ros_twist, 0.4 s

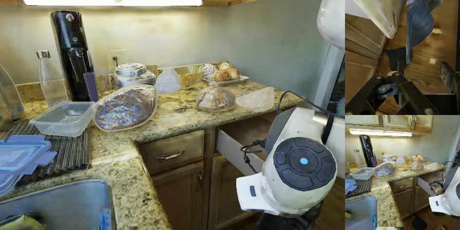R 302 284 -123, 23 -48 -85, -97 -12 -19, 54. Camera 154 696 334, 76 -49 -42, -56 -83 -4

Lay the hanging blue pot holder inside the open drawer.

twist: {linear: {x: 0.038, y: 0.001, z: -0.123}, angular: {x: -0.01, y: 0.02, z: 0.02}}
gripper: {position: 0.054}
